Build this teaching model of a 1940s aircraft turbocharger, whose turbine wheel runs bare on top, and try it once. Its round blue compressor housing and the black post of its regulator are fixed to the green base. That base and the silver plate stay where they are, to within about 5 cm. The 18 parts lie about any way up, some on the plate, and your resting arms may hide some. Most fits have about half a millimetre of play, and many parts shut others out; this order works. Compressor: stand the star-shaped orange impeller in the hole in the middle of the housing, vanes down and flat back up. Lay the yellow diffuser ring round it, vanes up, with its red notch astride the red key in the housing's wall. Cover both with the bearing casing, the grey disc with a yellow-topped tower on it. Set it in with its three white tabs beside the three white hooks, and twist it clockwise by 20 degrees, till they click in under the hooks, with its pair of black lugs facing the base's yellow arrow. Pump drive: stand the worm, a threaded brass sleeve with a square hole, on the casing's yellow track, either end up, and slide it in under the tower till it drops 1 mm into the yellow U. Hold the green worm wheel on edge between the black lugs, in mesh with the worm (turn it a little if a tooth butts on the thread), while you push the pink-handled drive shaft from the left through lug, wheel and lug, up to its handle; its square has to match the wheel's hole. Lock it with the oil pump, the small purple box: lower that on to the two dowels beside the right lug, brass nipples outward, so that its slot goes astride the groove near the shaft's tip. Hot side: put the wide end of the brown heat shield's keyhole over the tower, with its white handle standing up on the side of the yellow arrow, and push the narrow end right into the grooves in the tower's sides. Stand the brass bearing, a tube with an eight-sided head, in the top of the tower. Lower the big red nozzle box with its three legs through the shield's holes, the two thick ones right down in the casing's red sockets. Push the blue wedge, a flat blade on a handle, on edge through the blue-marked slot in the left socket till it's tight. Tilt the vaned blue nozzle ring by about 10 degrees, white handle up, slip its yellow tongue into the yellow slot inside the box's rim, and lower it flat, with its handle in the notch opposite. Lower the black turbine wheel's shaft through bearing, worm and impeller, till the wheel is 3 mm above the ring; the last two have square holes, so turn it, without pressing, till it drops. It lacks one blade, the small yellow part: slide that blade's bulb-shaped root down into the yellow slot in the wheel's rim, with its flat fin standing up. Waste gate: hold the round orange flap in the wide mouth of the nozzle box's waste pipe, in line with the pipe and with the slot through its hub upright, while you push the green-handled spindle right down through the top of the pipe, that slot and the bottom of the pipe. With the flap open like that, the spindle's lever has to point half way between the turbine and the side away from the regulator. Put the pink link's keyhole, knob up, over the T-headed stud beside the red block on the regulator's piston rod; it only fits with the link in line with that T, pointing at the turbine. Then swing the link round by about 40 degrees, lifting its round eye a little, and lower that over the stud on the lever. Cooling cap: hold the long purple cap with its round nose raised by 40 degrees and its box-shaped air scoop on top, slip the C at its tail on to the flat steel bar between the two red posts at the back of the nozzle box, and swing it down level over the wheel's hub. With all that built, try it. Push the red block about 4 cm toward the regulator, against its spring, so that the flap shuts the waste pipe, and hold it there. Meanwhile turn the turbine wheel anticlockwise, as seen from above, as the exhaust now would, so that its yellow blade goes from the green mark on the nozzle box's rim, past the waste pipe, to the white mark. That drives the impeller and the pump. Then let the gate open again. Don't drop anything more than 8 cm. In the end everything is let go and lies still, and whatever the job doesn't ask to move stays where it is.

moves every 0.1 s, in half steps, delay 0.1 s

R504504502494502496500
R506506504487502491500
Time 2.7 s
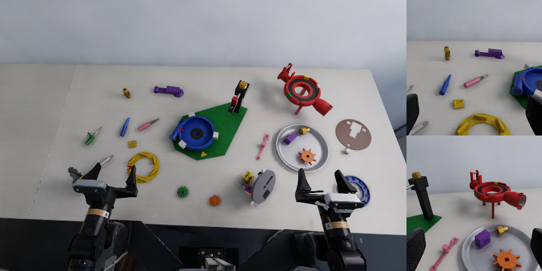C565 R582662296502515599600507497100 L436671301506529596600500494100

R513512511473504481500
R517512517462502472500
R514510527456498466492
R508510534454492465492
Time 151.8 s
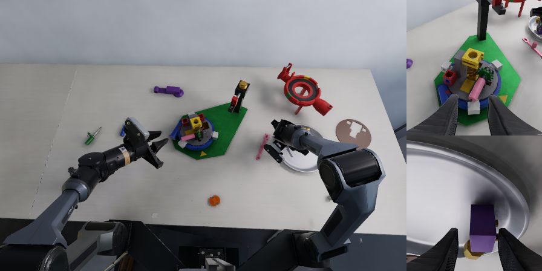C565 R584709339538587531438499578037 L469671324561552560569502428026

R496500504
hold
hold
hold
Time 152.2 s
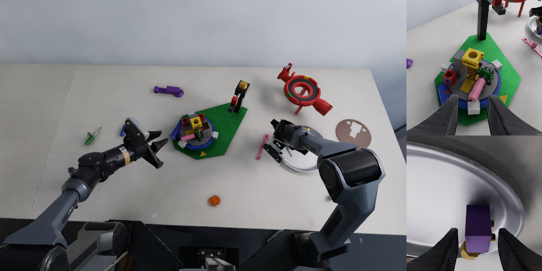C565 R583709340537587532437498578037 L469671324561552560569502428026

hold
R500500500500500500473
R500500500500500500473
R500500500500500500487
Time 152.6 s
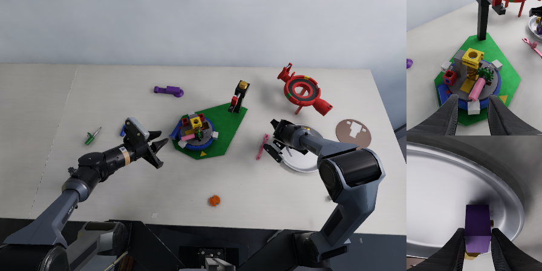C565 R583709340537587532437498578022 L469671324561552560569502428026

R500500500500500500489
R500500500500500500489
R500500500500500500489
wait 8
R502490496498500500490
R504482494496498498490
R503456486498500500490
R503430480502502502490
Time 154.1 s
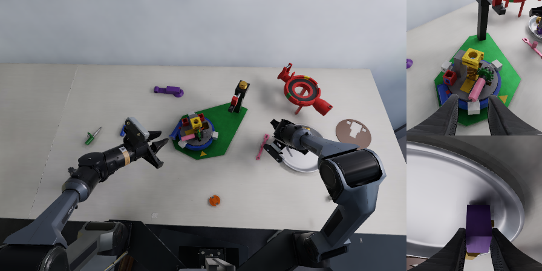C565 R583708340536588532436498577022 L469671324561552560569502428026

R502406468514504507490
R501398454521504511490
R497402438525504517490
R492410428527502521490
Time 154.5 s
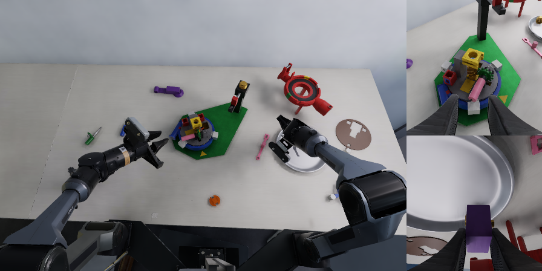C565 R584691335531585542438485577022 L469671324561552560569502428026

R456440434522502535490
R421464444519502549490
R368484465514502571490
R333494481511502586490
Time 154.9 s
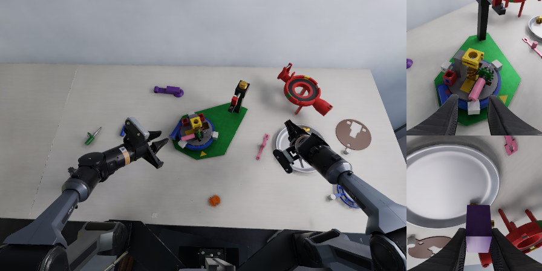C565 R574683325513585551447463576022 L469671324561552560569502428026

R319484492511508594490
R319472496509514596490
R334452503509526598490
R348436509510534600490
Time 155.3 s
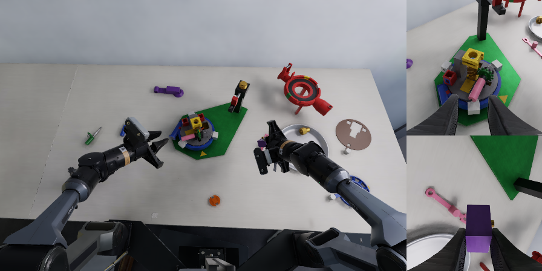C565 R545680324473579556479439576022 L469671324561552560569502428026

R377428515506548600490
R399426518500558600490
R410422511490558605490
R420426504488552601490
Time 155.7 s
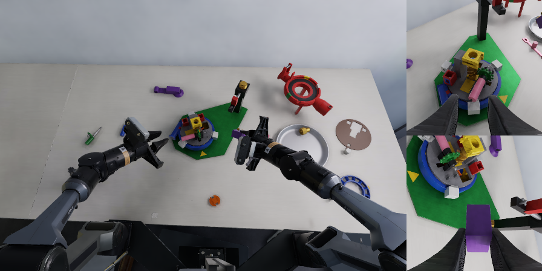C565 R526668327453557568536442573022 L469671324561552560569502428026

R442444499488534579490
R462448502494530568490
R472446506497534562490
R494454508492550567490
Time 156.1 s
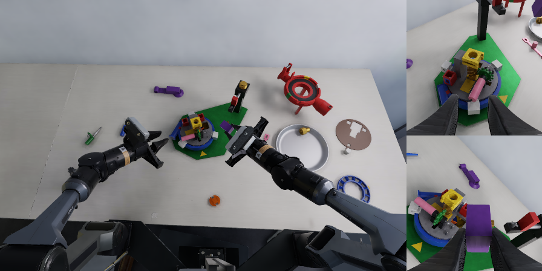C565 R518659327448539576569468564022 L469671324561552560569502428026

R515462511486562573490
R519498517479560557490
R509526520478552539490
R474562530477532515490
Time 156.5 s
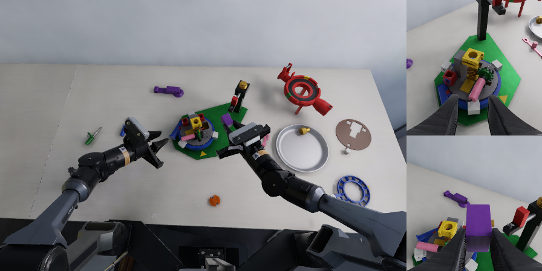C565 R519657330463532587592500539022 L469671324561552560569502428026

R440580539480518501490
R424596544484508493490
R422604544485506489490
R438592538490504493490
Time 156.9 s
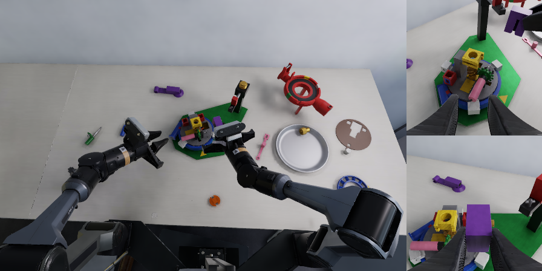C565 R509674337471544585595501531022 L469671324561552560569502428026

R452576531494504494490
R471548518
R480524509502500498490
R486502503
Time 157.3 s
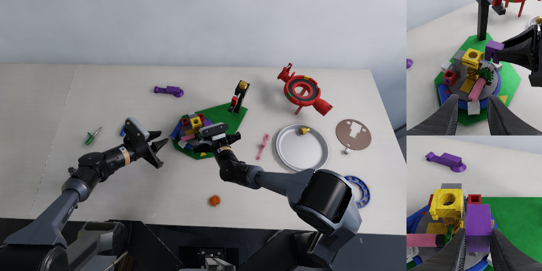C565 R505687340475550583596499529022 L469671324561552560569502428026

R488490503
R488486503
R488486503
R490488503
R490488501
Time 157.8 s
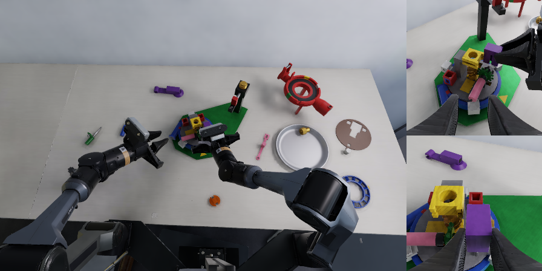C565 R504687341475550583595499530022 L469671324561552560569502428026

R492490500
R496494500
hold
hold
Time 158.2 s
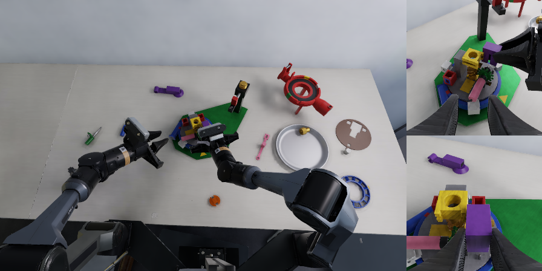C565 R503686341474548584595499530022 L469671324561552560569502428026

hold
R500508502498500502490
R500514502498502506490
R502518502
R504520500498500500490
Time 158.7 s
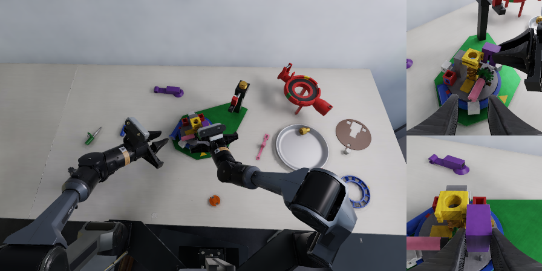C565 R503687341474547584596501530022 L469671324561552560569502428026

R504520498
R504520498
R506522496
R506524496
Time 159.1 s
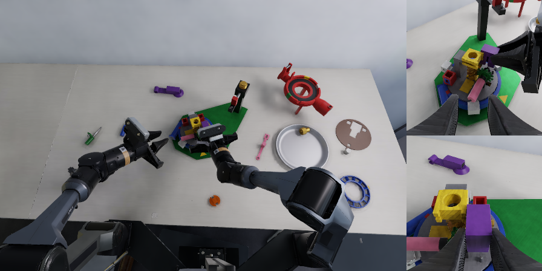C565 R502688341474547584596501530022 L469671324561552560569502428026

R506520496
R508518496
R508516496
R508514494
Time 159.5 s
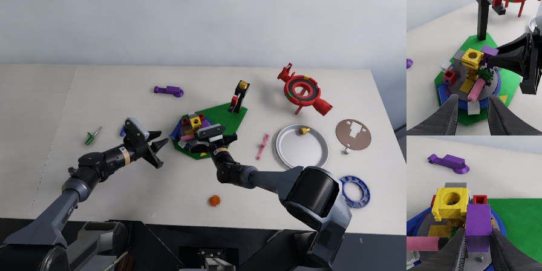C565 R502689342473547584596501530022 L469671324561552560569502428026

R508514494
R508514494
R506512496
R504508496
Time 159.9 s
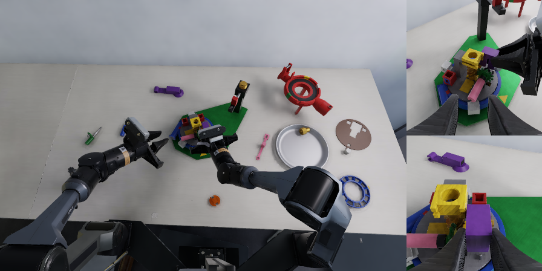C565 R503690341474547584595500530022 L469671324561552560569502428026

R502506498
R500504498
hold
hold
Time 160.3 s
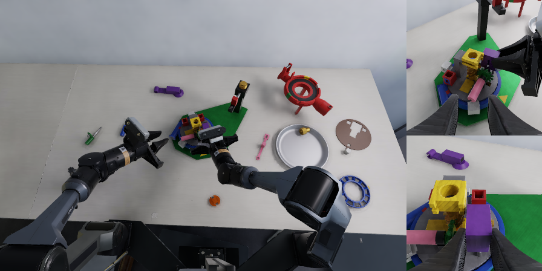C565 R503691341474548584595500530022 L469671324561552560569502428026

hold
R500506500
R498510500502504502490
R496516500
R496516502
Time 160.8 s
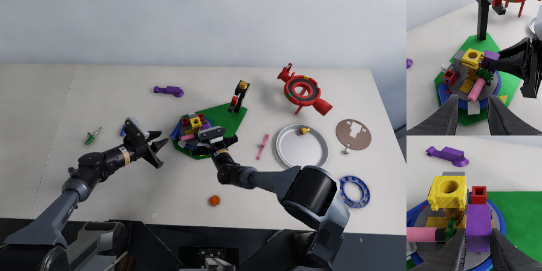C565 R503693341474549583596501529022 L469671324561552560569502428026

R496512500
R496506500502500498490
R498502500
R496504502502500500490
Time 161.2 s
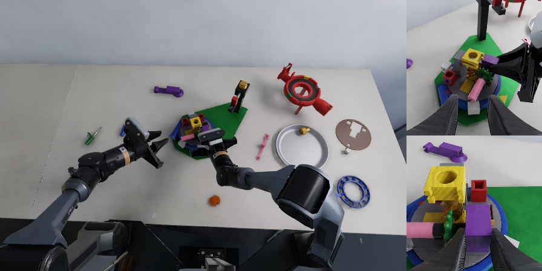C565 R503695341475549584596501528022 L469671324561552560569502428026

R498506500
R498508500
R498506500
hold
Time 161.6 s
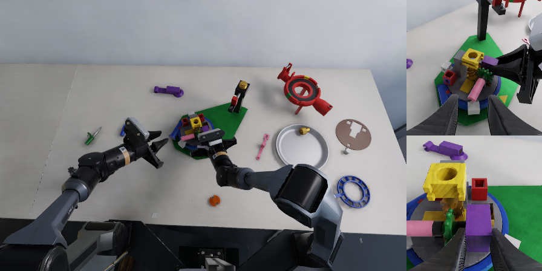C565 R503696341475549584596500529022 L469671324561552560569502428026

hold
hold
hold
hold
hold
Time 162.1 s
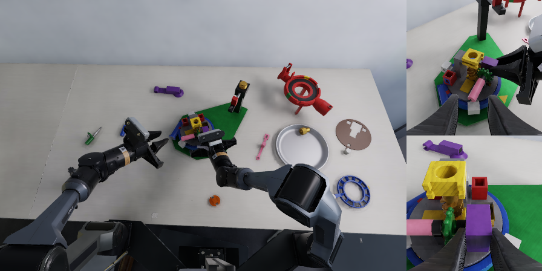C565 R503696341475549584596500529022 L469671324561552560569502428026

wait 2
R498502500
R498506500500500498490
R498506500
R498504500
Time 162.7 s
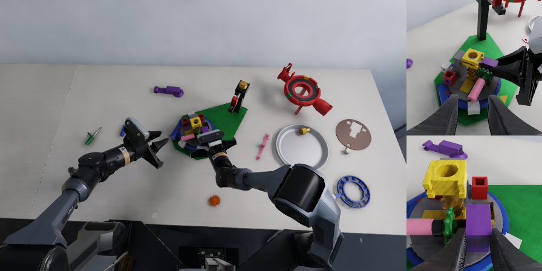C565 R503697340475548584596500528022 L469671324561552560569502428026

hold
hold
hold
R498502500500498500514
R498502500500500500512
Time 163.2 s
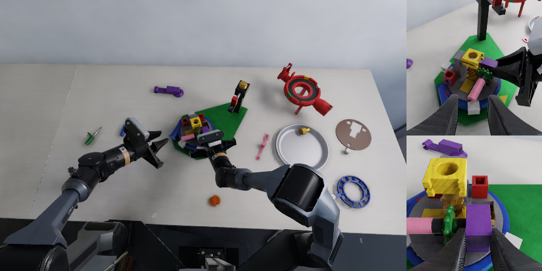C565 R503697340476548584596499528026 L469671324561552560569502428026

R500500500498500500507
hold
hold
R500496502
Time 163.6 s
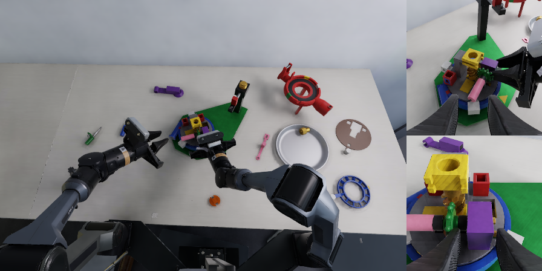C565 R502698340475549584596499529033 L469671324561552560569502428026

R500496502
R500496502
R502494496
R503492490
R511484479
R518482467502502498500
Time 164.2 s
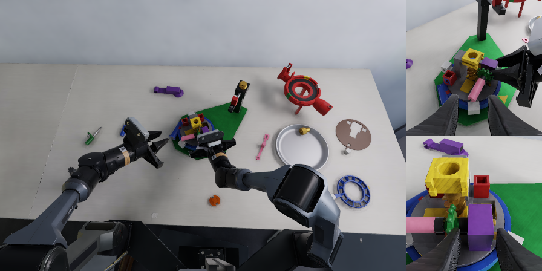C565 R502696339475549584596500528033 L469671324561552560569502428026

R518484461500500498500
R516484463
R513488477
R511494487
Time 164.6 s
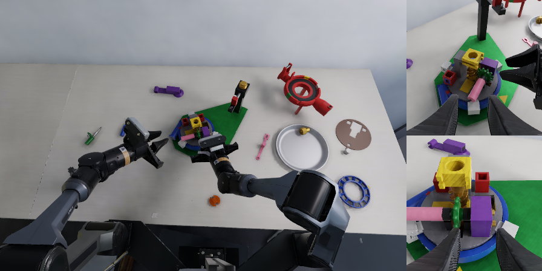C565 R504693334474549583596501529033 L469671324561552560569502428026

R510500495
R510500497
R510500497
R508500498
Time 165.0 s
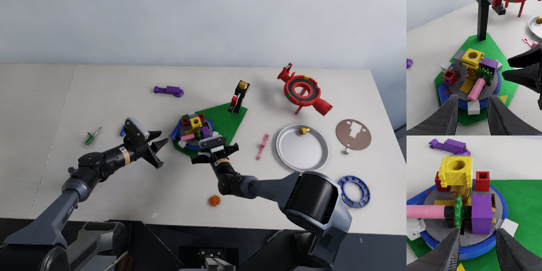C565 R504693333475549583596500529033 L469671324561552560569502428026

R506500500
hold
hold
hold
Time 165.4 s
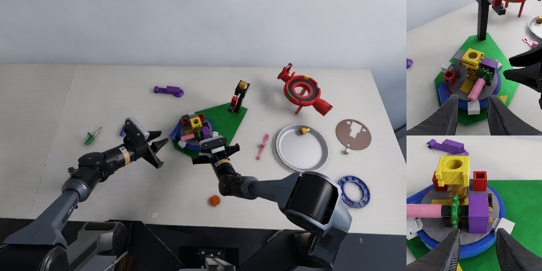C565 R505693333475549584596499528033 L469671324561552560569502428026

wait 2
R520498507500504500500
R543496516500508500500
R588496527498518498500
R624494539498528496500
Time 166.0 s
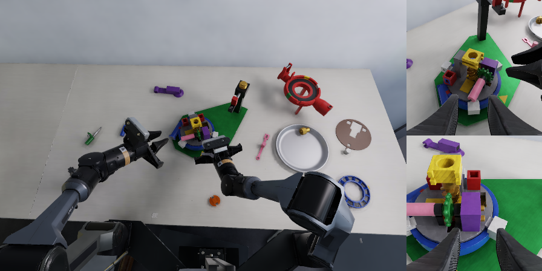C565 R511693334479549584597498525033 L469671324561552560569502428026

R654494537498534496500
R668496531496536496500
R674498524496538496500
R670498523496536498500
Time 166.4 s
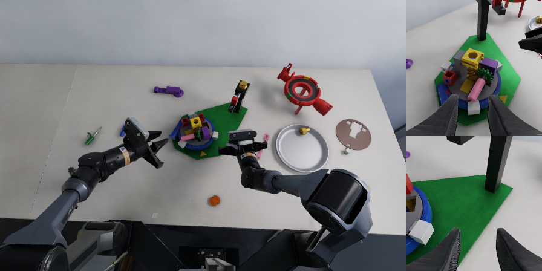C565 R538692340498551586600496505033 L469671324561552560569502428026

R667502521496536500500
R666504523496536502500
R667510515496536502500
R667512505494536504500
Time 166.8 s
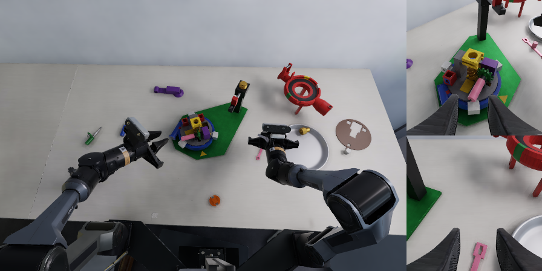C565 R567691344518552584598495482033 L469671324561552560569502428026

R668514489494536504500
R665514477492536504500
R662516461492538506500
R659518449492538506500
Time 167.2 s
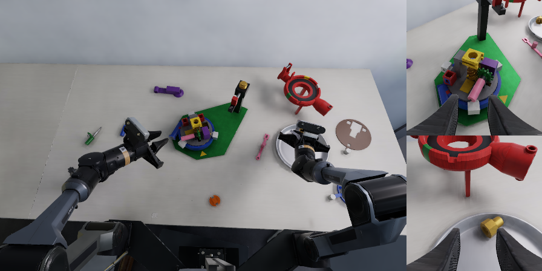C565 R597692341536553576591496460033 L469671324561552560569502428026

R651522437492536508500
R640524430492534508500
R611534444489518513500
R586544459487504517500
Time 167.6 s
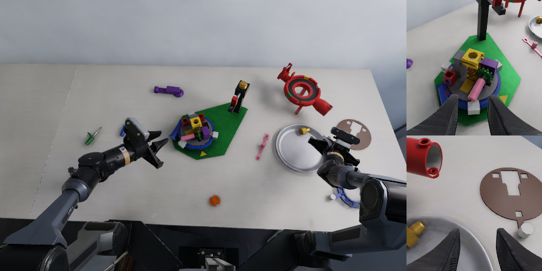C565 R622695331549557566581497442033 L469671324561552560569502428026

R565558472481492519500
R555566481477484519500
R547554487481488513500
R543540488486494509500
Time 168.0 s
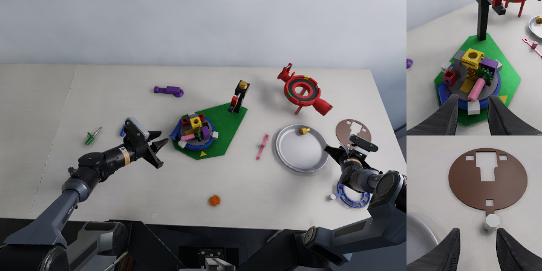C565 R632703327540567563585500447033 L469671324561552560569502428026

R532522490492500502500
R522512495
R512508497
R510506499
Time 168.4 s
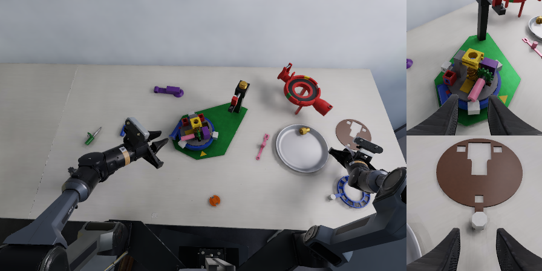C565 R635704326539568562585499447033 L469671324561552560569502428026

R508508498
R508508498
R508508498
R508508498
R506508500
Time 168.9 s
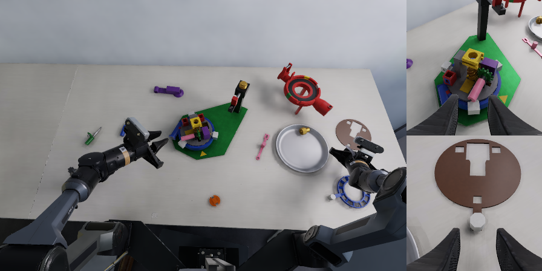C565 R636705326540568561585499447033 L469671324561552560569502428026

R502506500
hold
hold
hold
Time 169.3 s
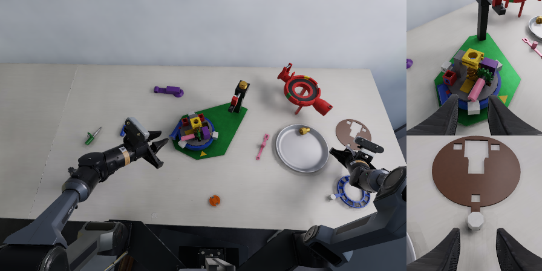C565 R636705326539569560585499447033 L469671324561552560569502428026

hold
R507508514502502498500
R514518527504504498500
R518528537
R520532543
R514524535504498498500
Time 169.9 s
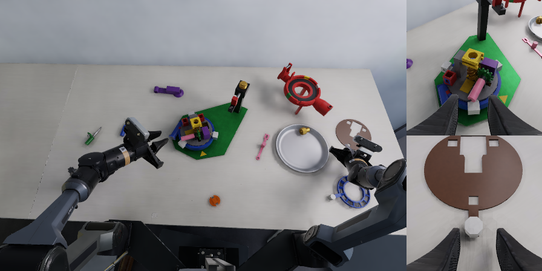C565 R639711330540570559583499445033 L469671324561552560569502428026

R507516526
R503506516
R501498512
R499494510
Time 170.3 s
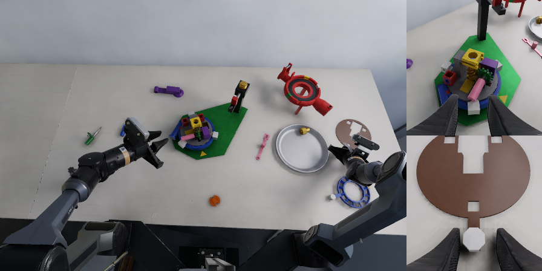C565 R640714332540570559583499445033 L469671324561552560569502428026

R499492510
R499492510
R499492510
R498494508
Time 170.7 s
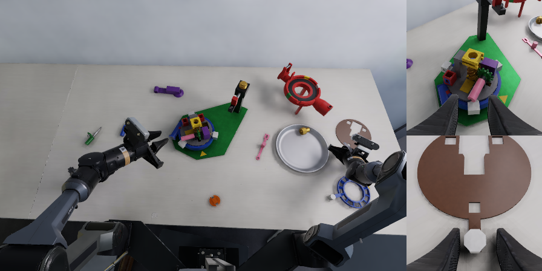C565 R640714332540570560583499445033 L469671324561552560569502428026

R500496504
hold
hold
hold
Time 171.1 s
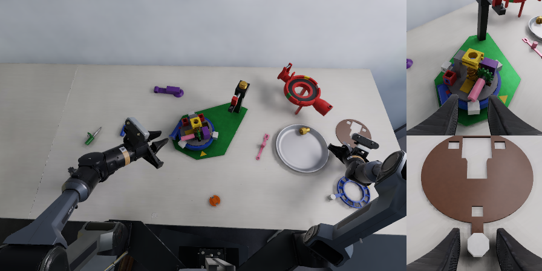C565 R640713333540569561584499445033 L469671324561552560569502428026

R500500500498500500474
R500500500498500500474
R500500500498500500488
R500502498498502502491
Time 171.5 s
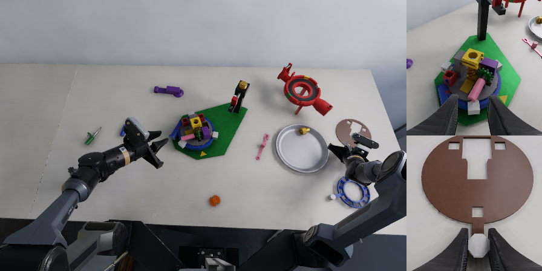C565 R640713333540569561584499446018 L469671324561552560569502428026

R500500498498502502491
R500500498498500502491
hold
R498502496
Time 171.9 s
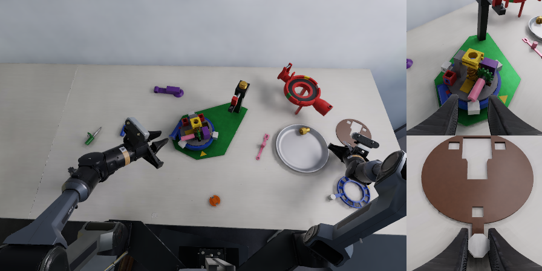C565 R640713333540569560584499445018 L469671324561552560569502428026

R498502496
R498502496
hold
hold
